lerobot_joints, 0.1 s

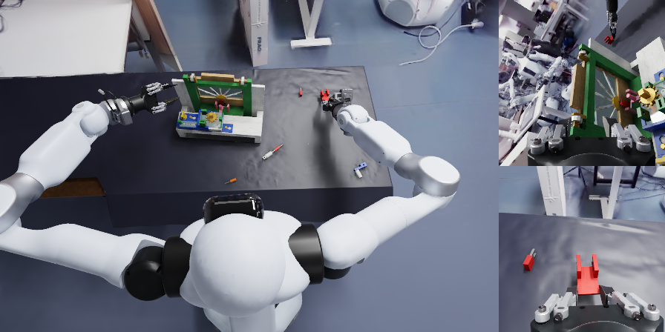R joints 7 26 -64 82 97 -18 14, 650 -410 34, 71 1 -70, 3 -100 1, 30. L joints 113 25 -63 -94 -31 -31 13, 586 191 287, 51 -76 -40, -60 3 -80, 45. Camera -28 -21 1167, 34 -2 -94, -9 -100 -1
{"right_j1.pos": 7.0, "right_j2.pos": 25.8, "right_j3.pos": -64.1, "right_j4.pos": 82.3, "right_j5.pos": 96.6, "right_j6.pos": -18.1, "right_j7.pos": 13.9, "right_grip.pos": 34, "left_j1.pos": 112.8, "left_j2.pos": 25.3, "left_j3.pos": -62.5, "left_j4.pos": -93.7, "left_j5.pos": -31.2, "left_j6.pos": -31.0, "left_j7.pos": 12.5, "left_grip.pos": 51}

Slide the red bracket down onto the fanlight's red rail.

{"right_j1.pos": 8.8, "right_j2.pos": 24.5, "right_j3.pos": -63.3, "right_j4.pos": 84.0, "right_j5.pos": 97.2, "right_j6.pos": -19.9, "right_j7.pos": 14.5, "right_grip.pos": 0, "left_j1.pos": 112.8, "left_j2.pos": 25.3, "left_j3.pos": -62.5, "left_j4.pos": -93.7, "left_j5.pos": -31.2, "left_j6.pos": -31.0, "left_j7.pos": 12.5, "left_grip.pos": 51}
